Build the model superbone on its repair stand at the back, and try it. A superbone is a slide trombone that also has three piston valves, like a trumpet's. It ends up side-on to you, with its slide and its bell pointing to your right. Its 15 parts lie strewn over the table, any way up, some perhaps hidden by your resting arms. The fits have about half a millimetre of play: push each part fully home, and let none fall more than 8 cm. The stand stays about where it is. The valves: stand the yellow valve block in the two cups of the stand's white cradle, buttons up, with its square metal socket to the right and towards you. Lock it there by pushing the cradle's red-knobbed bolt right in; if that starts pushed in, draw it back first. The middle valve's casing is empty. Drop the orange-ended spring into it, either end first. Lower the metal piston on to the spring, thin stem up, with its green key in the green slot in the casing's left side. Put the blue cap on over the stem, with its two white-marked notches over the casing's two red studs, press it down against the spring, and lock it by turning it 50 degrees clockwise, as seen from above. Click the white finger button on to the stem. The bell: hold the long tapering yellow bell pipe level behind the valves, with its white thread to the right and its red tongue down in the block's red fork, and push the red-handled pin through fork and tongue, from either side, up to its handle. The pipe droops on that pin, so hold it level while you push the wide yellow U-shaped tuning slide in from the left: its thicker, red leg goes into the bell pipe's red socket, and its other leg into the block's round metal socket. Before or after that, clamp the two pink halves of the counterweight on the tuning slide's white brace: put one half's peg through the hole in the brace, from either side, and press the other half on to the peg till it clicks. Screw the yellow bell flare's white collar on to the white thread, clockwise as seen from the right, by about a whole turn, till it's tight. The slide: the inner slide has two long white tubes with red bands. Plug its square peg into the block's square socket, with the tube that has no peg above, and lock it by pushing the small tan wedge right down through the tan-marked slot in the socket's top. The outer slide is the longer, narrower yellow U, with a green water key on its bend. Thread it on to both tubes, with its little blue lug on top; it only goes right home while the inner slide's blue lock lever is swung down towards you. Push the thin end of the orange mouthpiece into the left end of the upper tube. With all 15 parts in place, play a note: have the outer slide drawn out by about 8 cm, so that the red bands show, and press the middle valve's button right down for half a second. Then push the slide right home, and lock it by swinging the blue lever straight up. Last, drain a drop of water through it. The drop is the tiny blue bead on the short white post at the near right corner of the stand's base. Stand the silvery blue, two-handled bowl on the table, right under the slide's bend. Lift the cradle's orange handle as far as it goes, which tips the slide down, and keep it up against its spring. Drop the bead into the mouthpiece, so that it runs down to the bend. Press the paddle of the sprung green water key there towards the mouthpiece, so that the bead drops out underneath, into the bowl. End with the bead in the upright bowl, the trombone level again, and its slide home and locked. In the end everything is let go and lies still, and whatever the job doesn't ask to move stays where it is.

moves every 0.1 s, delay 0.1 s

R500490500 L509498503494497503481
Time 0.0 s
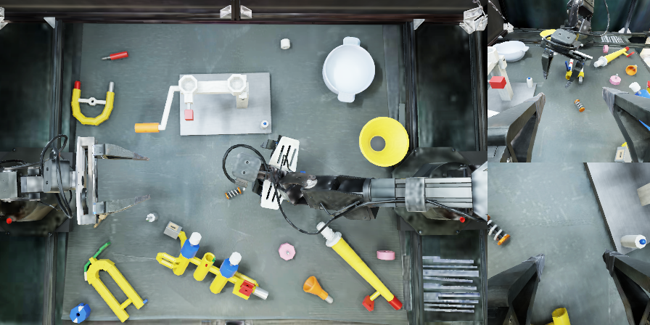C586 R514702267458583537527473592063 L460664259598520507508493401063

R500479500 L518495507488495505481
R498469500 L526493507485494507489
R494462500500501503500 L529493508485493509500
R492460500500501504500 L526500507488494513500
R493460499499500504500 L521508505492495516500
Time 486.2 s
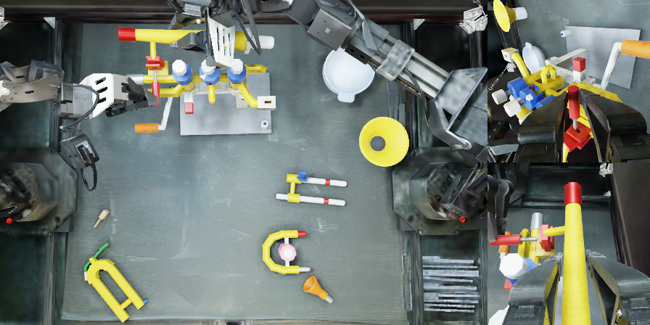C586 R474648316415553501496491600023 L467652291572570506430572501012

L498502502
L499502502
L499502502
L498501502
L498501502
L498500502
hold
hold
L499500502
L499500502
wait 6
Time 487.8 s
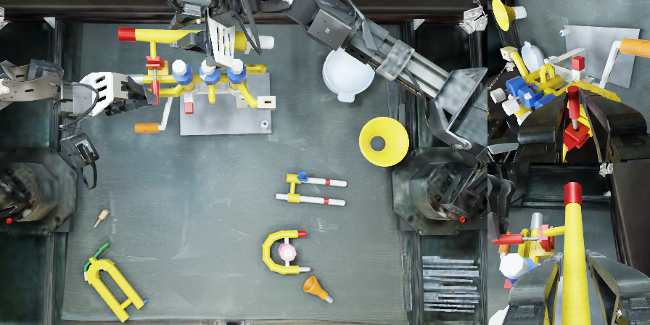C586 R474648316415553502496491600023 L467652291571570506430572501012

hold
L500500501500499500490
L500500502
L500501503500498501490
L501501503501498501490
L502500506
L502499506
L501499507500501499490
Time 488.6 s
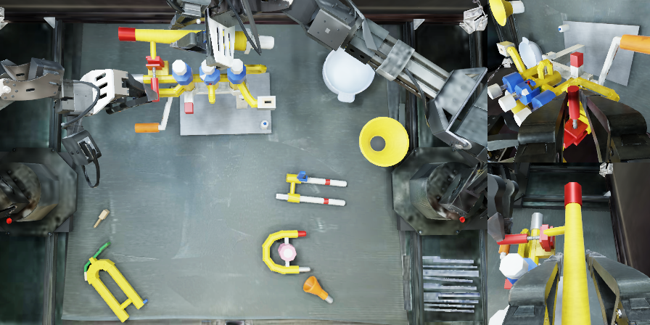C586 R474648316415553502496491600023 L467653293571570508430571499012

L500499508
L500499509
L501499508
L501499508
L501499507
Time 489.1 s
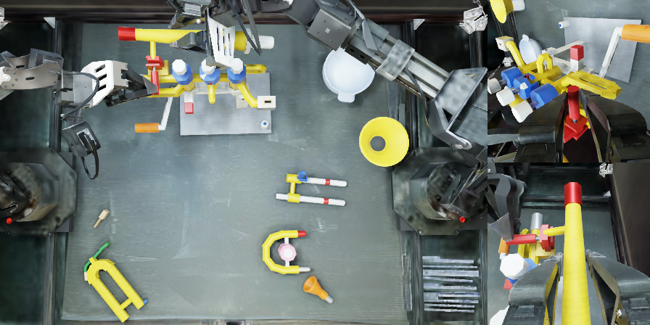C586 R474648316415553502496491600023 L467653296571570508430572499012

L501499507
L501498508
L501499507
L501499508
L501499508
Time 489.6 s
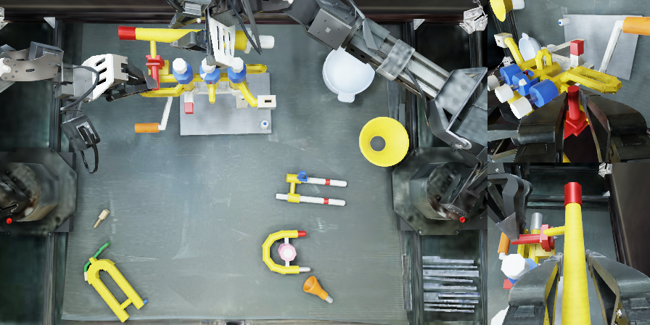C586 R474648317415553502496491600023 L467653298571570507430572499012

L500500500500500500490
hold
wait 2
L500501500500500500514
L500501501500500500514
L500501501500500500512
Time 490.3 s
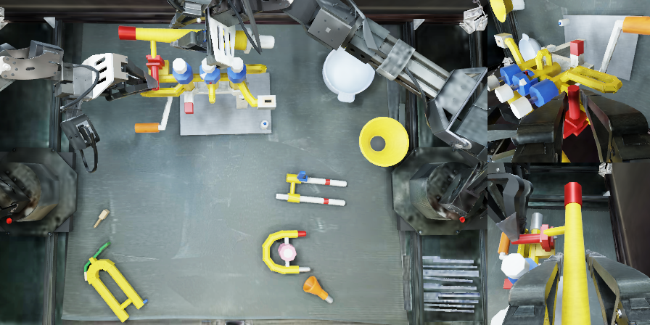C586 R474648316415553502496491600023 L467652298571570507430572499018

hold
hold
hold
hold
L493493499
L485486499
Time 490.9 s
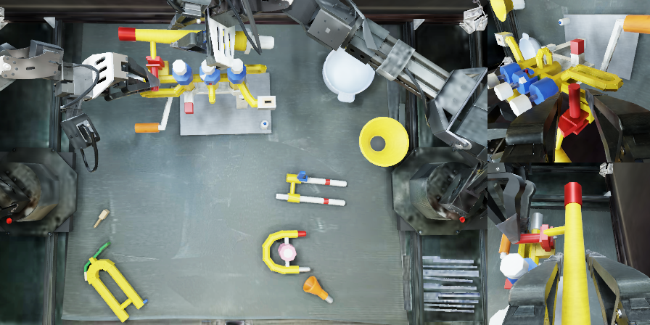C586 R474648316415553501496491600023 L466652298571570506430572499025

L484483497
L487484495499499501500
R500500501500500499490 L499494486497498503500
R499500501500500497490 L509503479495498504500
R499499500500500496490 L518509470494498505500
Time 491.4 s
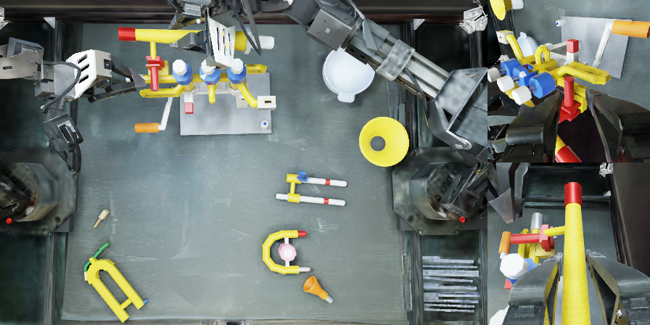C586 R474647316416554502496490599023 L462649295569572505428569493025

R498499501500500496490 L522514467493498506500
R499500501499500497490 L518514472494499505500
R498501502499500497490 L518515472495499505500
R498501502 L519516472494497506500
R498500501500500498490 L520516469494498506500
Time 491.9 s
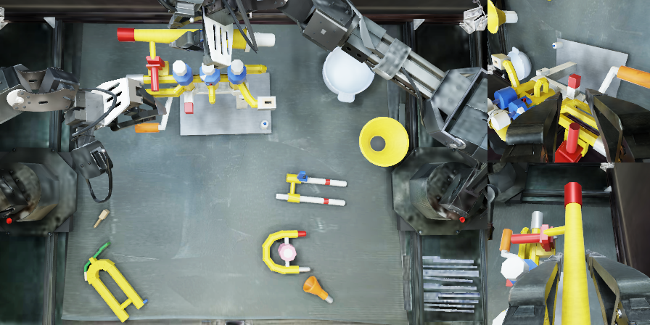C586 R474647316418558502495491599023 L471656284563578500424562482025

R498501502500501497490 L521515468494498506500
R498502501499500497490 L522515469493497506500
R498502501 L522514469494497505500
R498501502500500498490 L522514469494498505500
R498501501499500497490 L523514467493498505500
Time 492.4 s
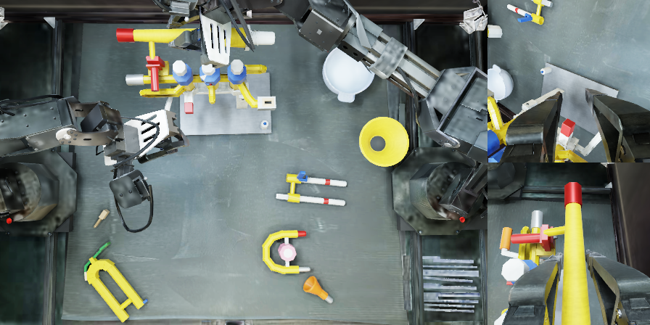C586 R473646316420560502495491599023 L480665271555583494420552470025

R499501502 L523513468493498505500
R498501501500500498490 L523513467494497505500
R498501501500501497490 L523513467494497505500
R498501501 L523512467494498504500
R499501502500500498490 L523512468493498504500
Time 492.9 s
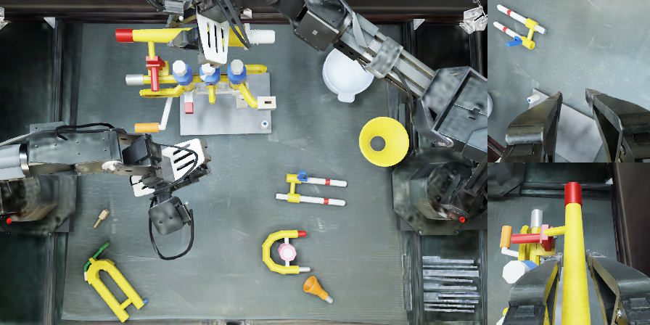C586 R473646316423563502495491599023 L489673257548587487417540460025

R498501501 L523513467492497505500
R498501502499500498490 L523511467493497504500
R498502502499500497490 L522512465493497505500
R499501502 L523511464492497504500
R499501502500500498490 L522511466492498504500
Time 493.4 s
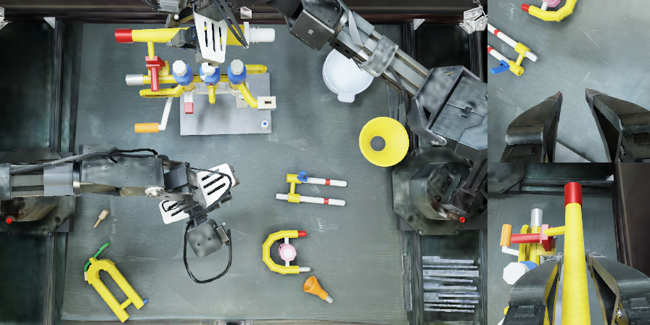C586 R473646316424565502494491599023 L498681246542588480417528451025

R498501501 L522511466492497504500
R498501501500500498490 L522511465492497505500
R499501501500501498490 L522510465493498505500
R499501501 L522509465493498504500
R498501501500500498490 L522510464492497504500
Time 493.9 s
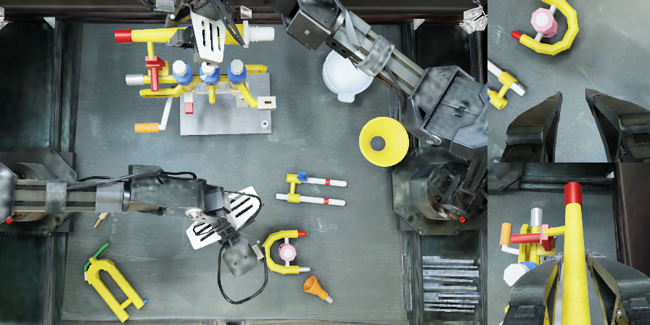C586 R473645316426567502495491599023 L508690232534589470419512443025

R498502502 L519507469493498503500
R498501501 L517506471494498503500
R499502501499501499490 L516505475495499502500
R499501501 L512502479496499500500
R499501502 L509502483
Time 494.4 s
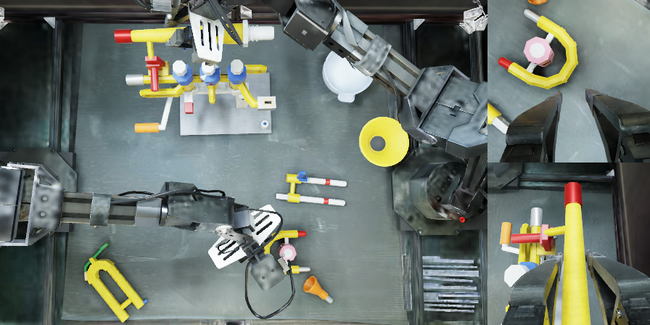C586 R472645316427568502494491599023 L515697222530588464421502439025

R499502501 L508501487
R499502501 L507500488499501498500
R499502501 L506499489
R499502501 L506498491
R499502501 L505497492
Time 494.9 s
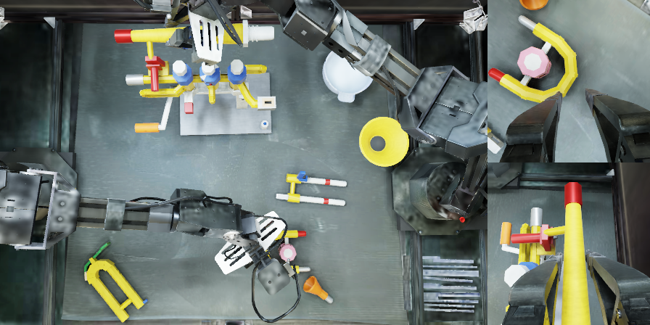C586 R472645316427569502494491599023 L517702218529588462421499438025

R499502501 L505496492
R499501501 L505496491
R499502501 L505495492
R499501501 L504494493
L503492493
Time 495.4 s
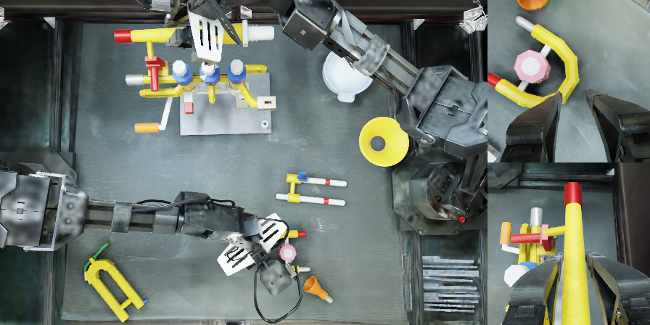C586 R472645316427569502494491599023 L518705217529588462422499438025

R499502501 L503491494
L503490494
L503490495
L502490495
L503489495
L502490495
L502490495
L502490495
L502490495
L503489495
L502490496
L502491498
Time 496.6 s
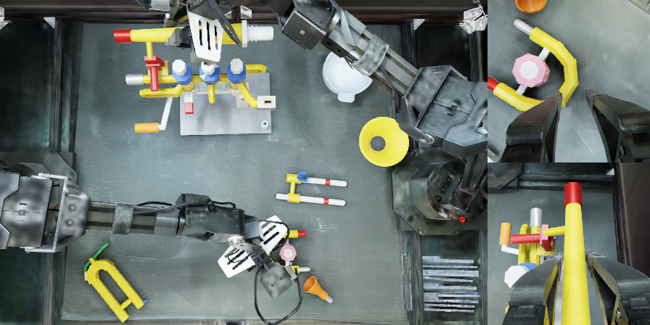C586 R472646316427569502495491599023 L518705216529588462421500438025

L502491499
L502491499
L502491499
L502491499
L502491499
L502492499
L501493499
L502494500
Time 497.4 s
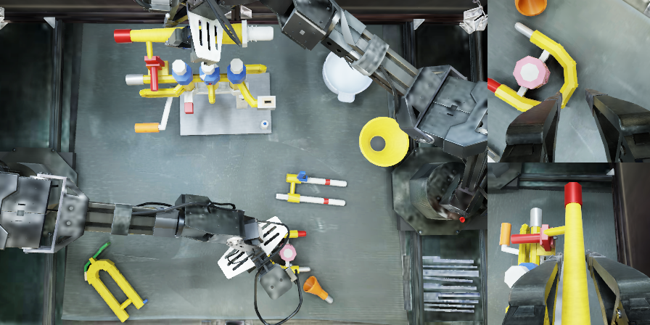C586 R472646316427569502495491599023 L518704216530587462421500439025

L501495500
L501496500
L501496500
L501496500
L501496500
L501496500
L501496500
L501497500
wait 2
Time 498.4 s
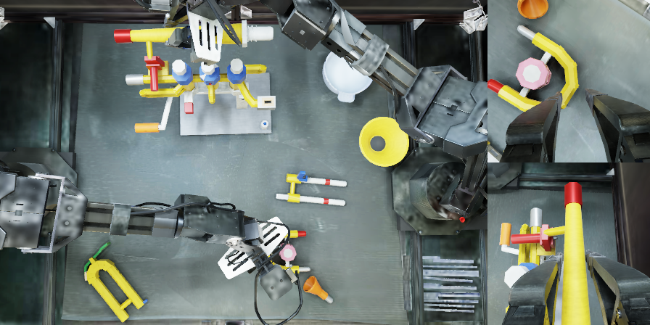C586 R472646316427569502495491599023 L519703216531587462421501439025

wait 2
L502507496501500501500
L505514492
L504516492
L503521493
L503520495501499501500
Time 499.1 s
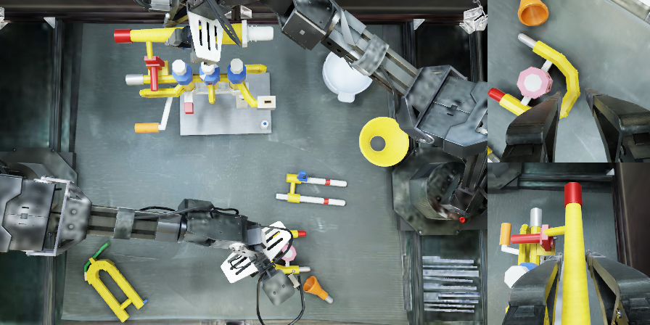C586 R472646316427569502495491599023 L521704214532587462420503440025

L502520496
L502518496
L501518496
L501517497
L500516497
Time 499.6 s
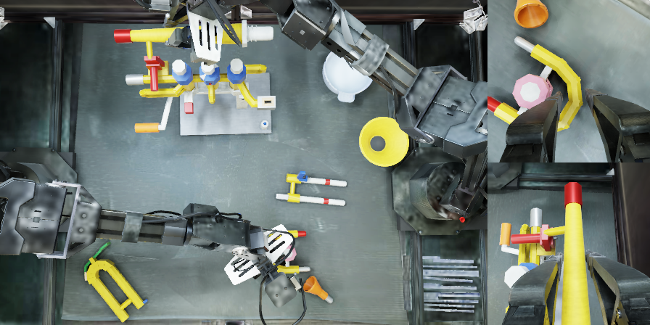C586 R472646316427569502495491599023 L522708212532587463421504439025

L500516497
L500514497
L500514497
L500512498
L499511499
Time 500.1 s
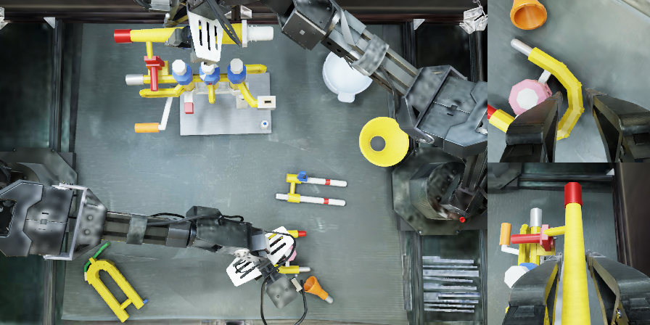C586 R472646316427569502495491599023 L523710211532587463420504440025

L498511500
L498510500
L498510500500499503475
L498510500500499503475
L498510501500499502485
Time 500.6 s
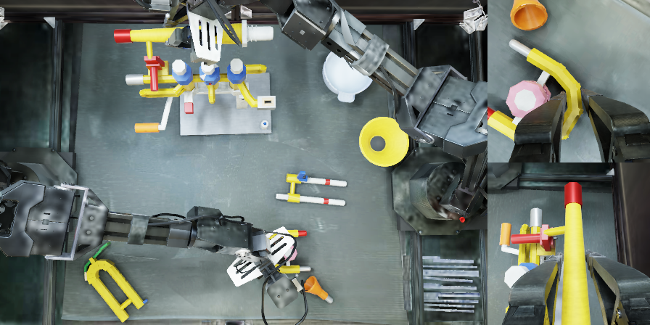C586 R472646316427569502495491599023 L523710211532587463421503439016

L497510501500499502485
L497510501500499502485
L497510501
L497510501
L497510501
L497510501
L497510501
L497510501
L497509501
L496509501
L496509501
L496509501
L496498501
L496488501
L494479502
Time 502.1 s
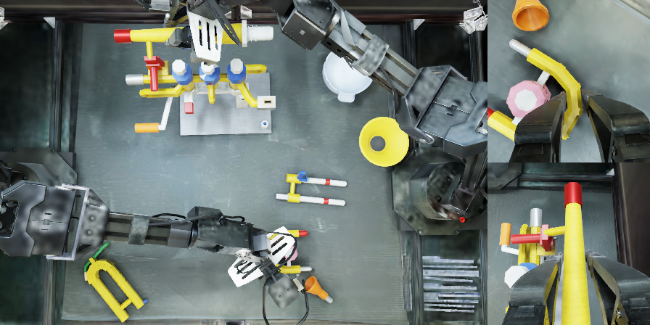C586 R472646316427569502495491599023 L524710210532587463421503438016

L494471503501501501490
L488464509502500499490
L481462514504500498490
L474466520505500497490
L470471522505500498490
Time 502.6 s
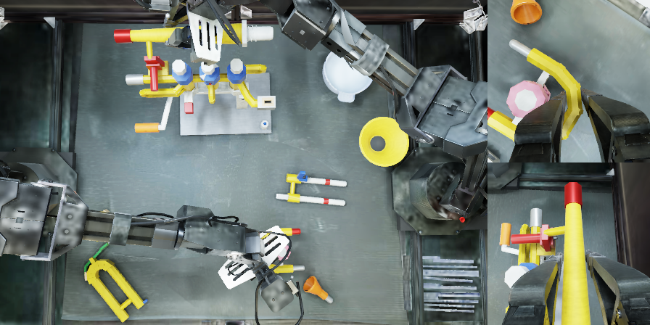C586 R472646316427569502495491599023 L517701213529589466421503439016

L472476523505500499490
L472477525505499499490
L470479527505499499490
L469479528505499499490
L470480528505499499490
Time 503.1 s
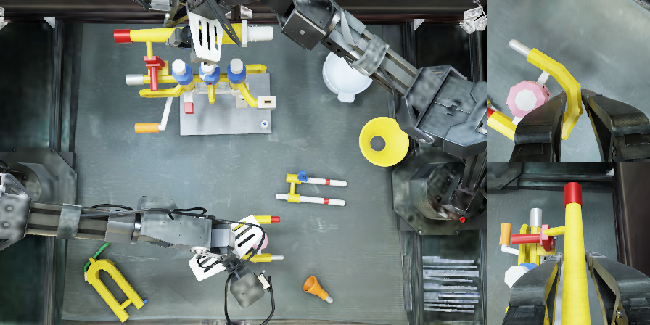C586 R472646316427569502495491599023 L503691222530592473420509440016

L469481528506499500490
L469482528506499500490
L469482528506499500490
L469484530506499500490
L469486530506499501490
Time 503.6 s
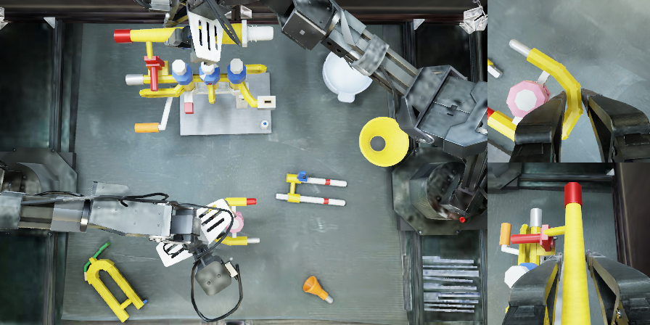C586 R472646316427569502495491599023 L491683232530593480420514441016

L469486530506499501490
L468486530506499500490
L469487529507499500490
L469488530507500501490
L468489530507500502490
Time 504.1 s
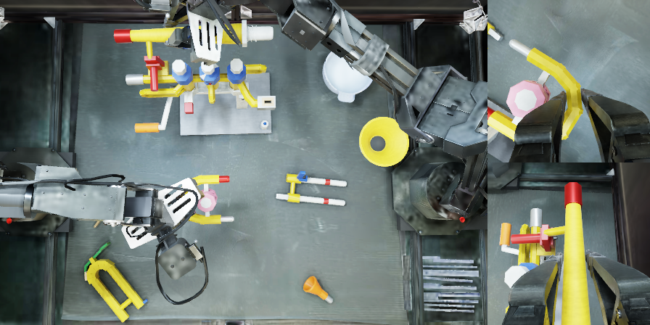C586 R472646316427569502495491599023 L478676243531594489421519442016

L469490531507499501490
L469491531507499501490
L469492531507500501490
L470492531507500502490
L470493531507499502490
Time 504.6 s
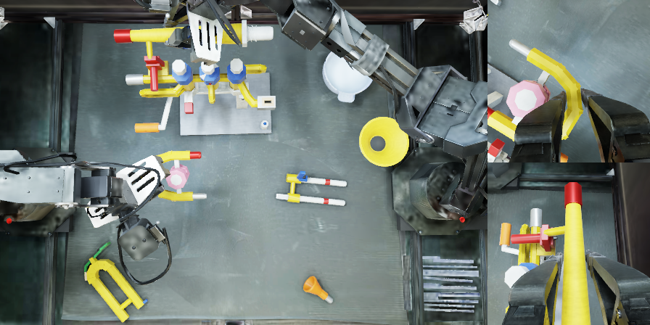C586 R472646316427569502495491599023 L463668256532595499421526445016

L470494532507499502490
L470494531507499502490
L470495532507499502490
L470496532507499503490
L471496533507499503490
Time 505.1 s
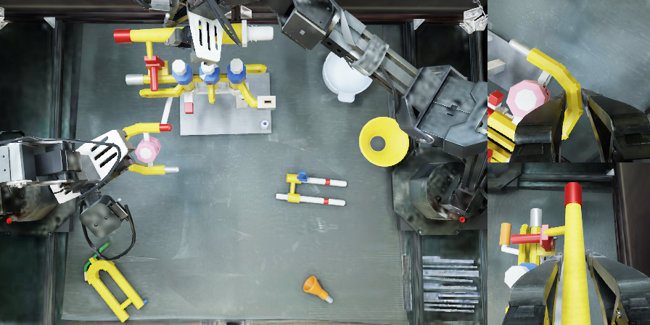C586 R472646316427569502495491599023 L452663267532594508421531447016

L471497533507499503490
L471498533507499503490
L472498533507498503490
L472499533507498503490
L472500534506498503490
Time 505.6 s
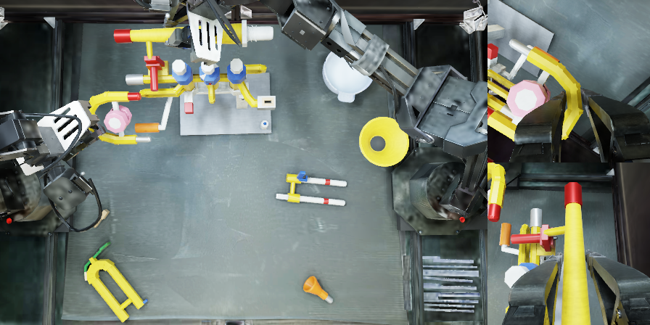C586 R472646316427569502495491599023 L439658281532593520421537452016

L472501534506498503490
L473501534506498503490
L474502534506499503490
L479503530505498502490
L482505527504498502490
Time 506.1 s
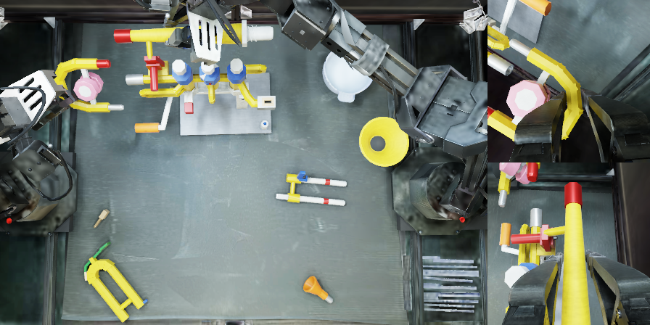C586 R472646316427569502495491599023 L427655295530590532420542457016

L486506523503499502490
L487507521502498502490
L492507514
L497509511500499502490
L501510512
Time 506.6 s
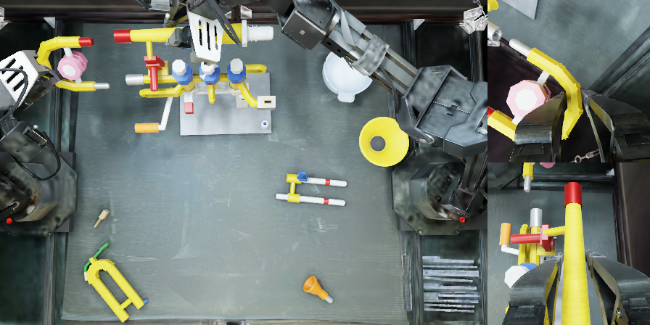C586 R472646316427569502495491599023 L422654302530588537421544459016

L501510510499499502490
L503509507
L506508503
L506508503
L508507502
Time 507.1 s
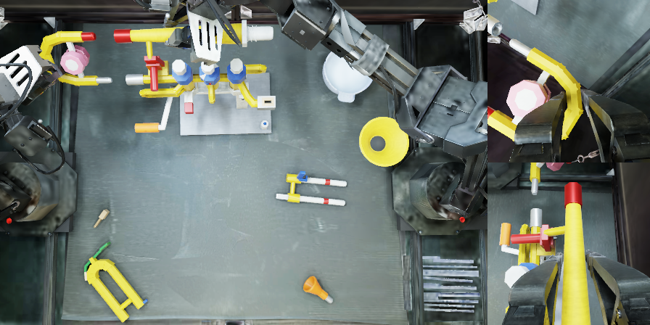C586 R472646316427569502495491599023 L423655304529588538421545459016

L508507502
L508505502
L507504503
L505503504
L504503504
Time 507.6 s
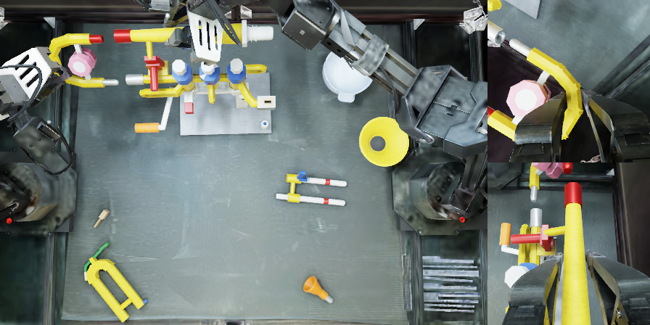C586 R472646316427569502495491599023 L426656304529588537420544459016

L503503503
L502502503
L503502503
L503502503
L502502503
L502502503
L502502503
L502502503
L502502503
L502501502
L501501502
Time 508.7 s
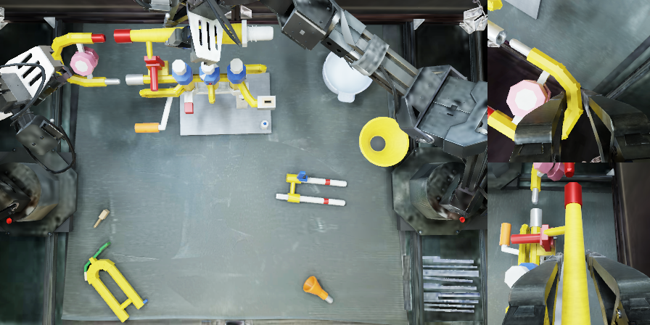C586 R472646316427569502495491599023 L426656305528588537420543458016

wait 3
L501498499
L501497498
L501498499
L501500500500499501490
L502502500
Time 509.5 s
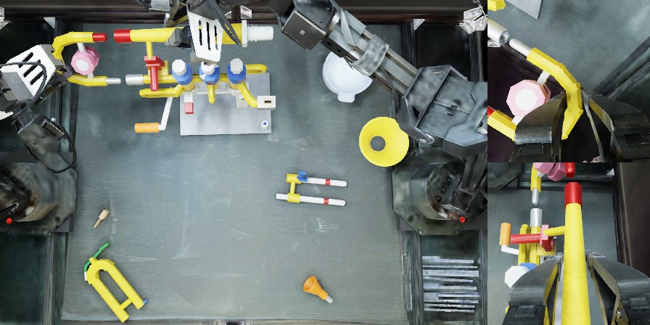C586 R472646316427569502495491599023 L427656305528589537420543458016

L503502500
L504501500
L504501500
L503500500
hold
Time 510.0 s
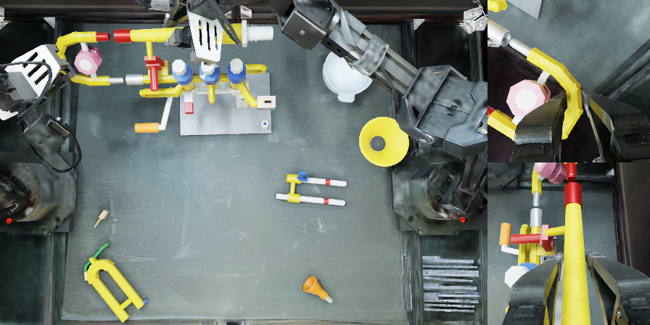C586 R472646316427569502495491599023 L428656305527589537420542457016

hold
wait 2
L501500500
L502500500
L504501500
L506501500
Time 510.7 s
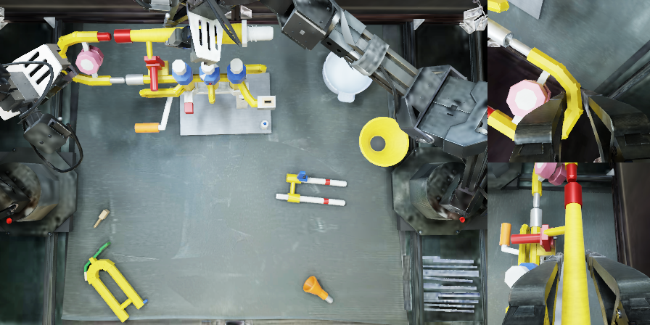C586 R472646316427569502495491599023 L429656305527589537420542457016

L507500500
L507500500
L507500500
L507500500
L507500500
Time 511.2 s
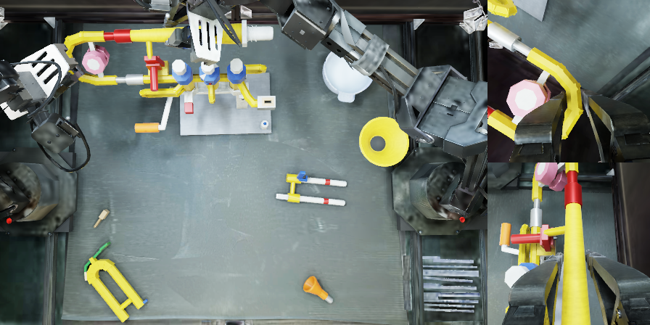C586 R472646316427569502495491599023 L431656305527589537421542456016

L508500500
L508499499
L508499500
L507500500
L508499500
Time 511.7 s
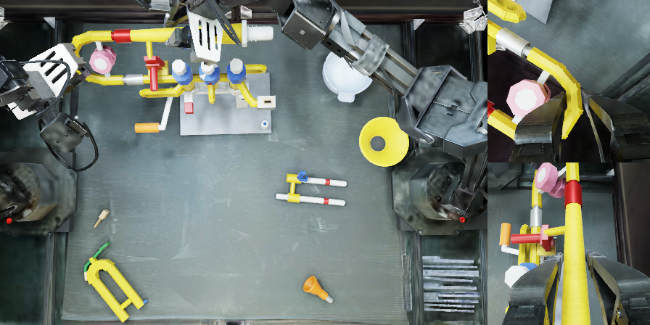C586 R472646316427569502495491599023 L434656305527589537420542456016

L508500499
L509500499
L510499499
R499499498 L500500500500500500490
R499499498 L500500500
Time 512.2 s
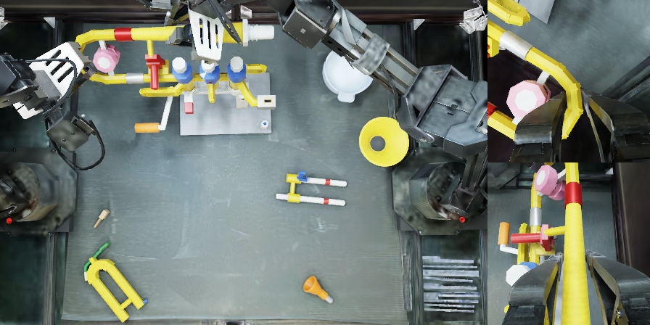C586 R472646317427569502495491600023 L436657306526589537421542455016

R499499498
R499499498
R499500498 L500501500500500500514
R499500498 L500500499500500500514
R499499498 L500500499500500500512
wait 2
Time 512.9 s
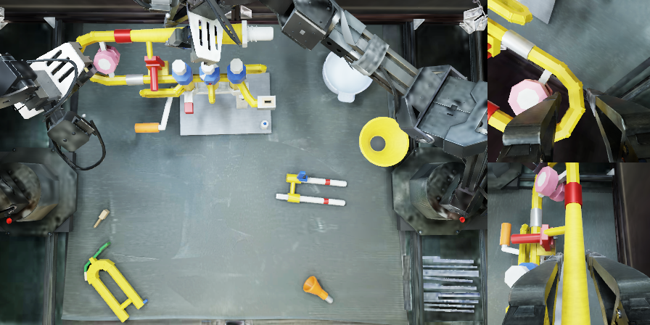C586 R472646316427569502495492600023 L436657306526589538421542455028

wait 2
L496491496
L494481493
L498475491501500498500
L504476490501501497500
L518480490502501492500
